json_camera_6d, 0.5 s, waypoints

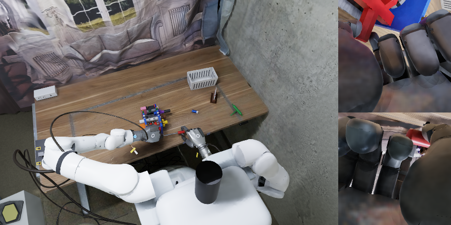R 79 121 1358, -51 -16 85, -9 99 13, 12, tips -44 -155 228, -44 -177 229, -8 -128 156, 13 -124 144, 20 -139 139. L -79 131 1308, 0 -12 99, 96 -29 -3, 14, tips -49 159 222, -49 182 223, -16 144 139, 0 148 130, 17 150 127. Camera 1238, 0 -55 -83
{"right": {"position": [0.079, 0.121, 1.358], "rotation": [0.857, 0.012, 0.516, -0.091, 0.988, 0.127], "gripper": 0.012, "thumb": [-0.044, -0.155, 0.228], "index": [-0.044, -0.177, 0.229], "middle": [-0.008, -0.128, 0.156], "ring": [0.013, -0.124, 0.144], "little": [0.020, -0.139, 0.139]}, "left": {"position": [-0.079, 0.131, 1.308], "rotation": [-0.295, -0.949, -0.112, 0.955, -0.294, -0.033], "gripper": 0.014, "thumb": [-0.049, 0.159, 0.222], "index": [-0.049, 0.182, 0.223], "middle": [-0.016, 0.144, 0.139], "ring": [0.000, 0.148, 0.130], "little": [0.017, 0.150, 0.127]}}

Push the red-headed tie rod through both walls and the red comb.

{"right": {"position": [0.074, 0.131, 1.362], "rotation": [0.855, 0.012, 0.518, -0.091, 0.988, 0.128], "gripper": 0.000, "thumb": [-0.045, -0.154, 0.229], "index": [-0.044, -0.177, 0.229], "middle": [-0.008, -0.128, 0.156], "ring": [0.013, -0.124, 0.144], "little": [0.020, -0.139, 0.139]}, "left": {"position": [-0.079, 0.131, 1.308], "rotation": [-0.297, -0.948, -0.113, 0.955, -0.295, -0.032], "gripper": 0.000, "thumb": [-0.049, 0.159, 0.222], "index": [-0.049, 0.182, 0.223], "middle": [-0.016, 0.144, 0.139], "ring": [0.000, 0.148, 0.130], "little": [0.017, 0.150, 0.127]}}
